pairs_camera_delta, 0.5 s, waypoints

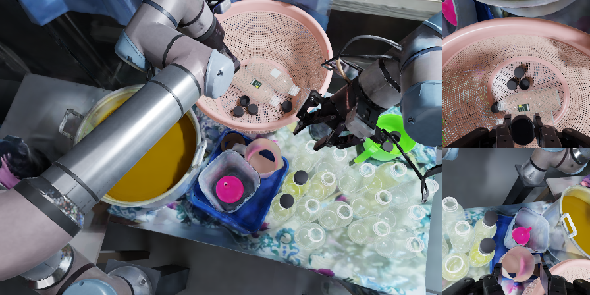R 183 -22 657, -43 43 79, -80 -58 -12, 52. L 25 -216 809, 43 27 86, -54 -69 49, 32. Camera 928, -10 -31 -95

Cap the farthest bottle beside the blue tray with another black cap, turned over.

R: position x=-2 y=-80 z=-11 rotation rx=-11.5 ry=-39.5 rz=+14.8 grip=-1 | L: position x=+17 y=+63 z=-130 rotation rx=-1.9 ry=+36.2 rz=-26.5 grip=-32
